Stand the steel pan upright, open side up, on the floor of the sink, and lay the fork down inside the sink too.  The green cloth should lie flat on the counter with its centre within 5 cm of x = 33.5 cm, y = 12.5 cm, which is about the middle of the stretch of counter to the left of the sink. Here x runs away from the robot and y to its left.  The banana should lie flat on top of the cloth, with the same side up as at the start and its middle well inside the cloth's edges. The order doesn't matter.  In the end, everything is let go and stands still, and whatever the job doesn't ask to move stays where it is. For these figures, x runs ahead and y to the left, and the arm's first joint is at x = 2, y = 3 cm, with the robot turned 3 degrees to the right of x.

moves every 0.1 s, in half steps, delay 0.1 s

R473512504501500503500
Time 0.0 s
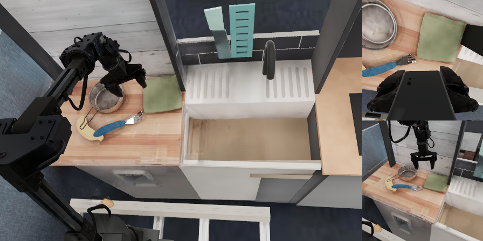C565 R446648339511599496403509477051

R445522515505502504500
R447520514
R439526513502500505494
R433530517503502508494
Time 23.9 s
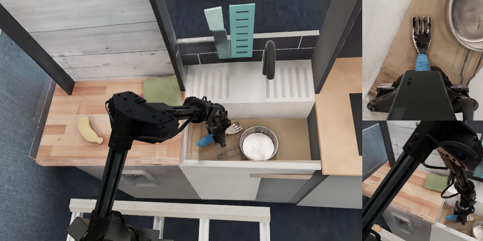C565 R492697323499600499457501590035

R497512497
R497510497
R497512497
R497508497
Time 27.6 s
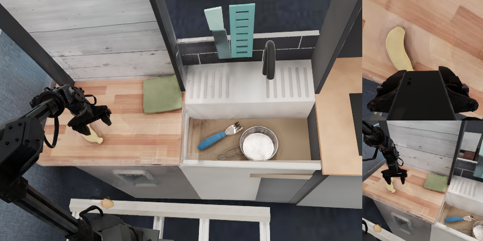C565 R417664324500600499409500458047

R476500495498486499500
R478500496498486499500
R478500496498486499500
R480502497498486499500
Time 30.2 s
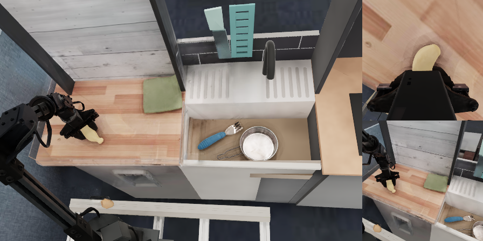C565 R408673324500600499418499442027

R501502498502500501474
R501502496500500500474
R501486498
R499466502
R499446504
R497434507
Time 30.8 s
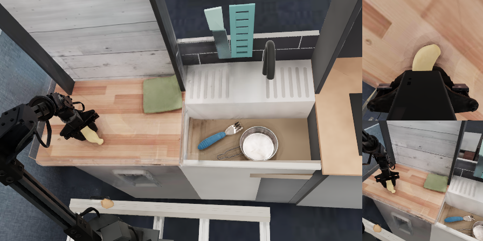C565 R409671322502600495418499442027

R496450511
R496474511506502502490
R498488506
R498488506
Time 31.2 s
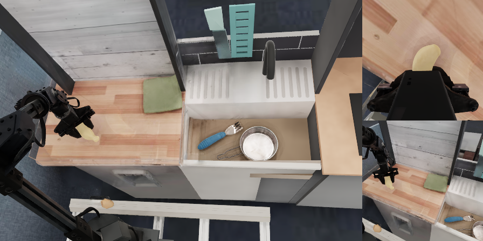C565 R409666323501600496419499442027

R498488506
R498488506
R498490506
R499494504
hold
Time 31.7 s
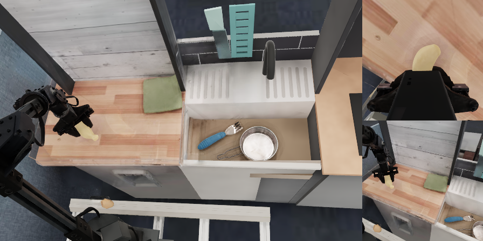C565 R409665323501600497419499442027

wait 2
R527500513
R554500527
R554500527
R561502530
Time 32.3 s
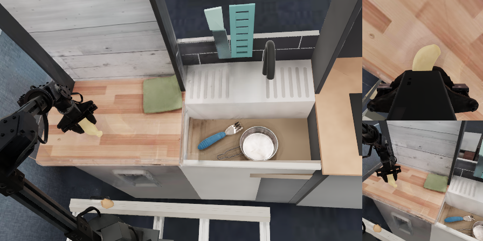C565 R414664327501600498419499441027

R569506533
R574506535
R576506532
R576510532
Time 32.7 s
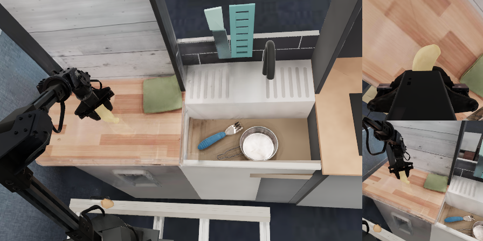C565 R426662334500600500420500440027

R576510532
R576512532
R576512532
R576512530
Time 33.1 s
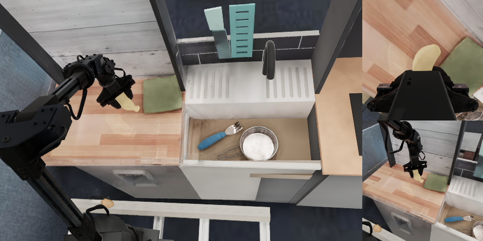C565 R439662341500600500420500440027

R575514529
R573514528
R566514523
R550514515
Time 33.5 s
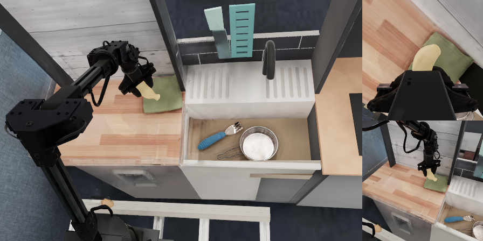C565 R451662348500600500420500441027

R530528505
R515540499
R510542497
R509536499
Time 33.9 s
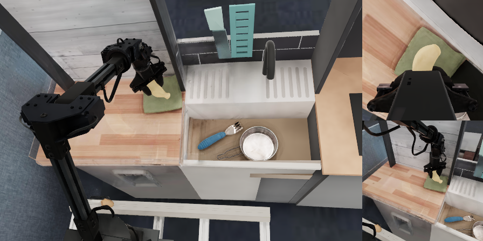C565 R455666348500600498419499441027

R507526498
R506524496
R504524495
R505528493
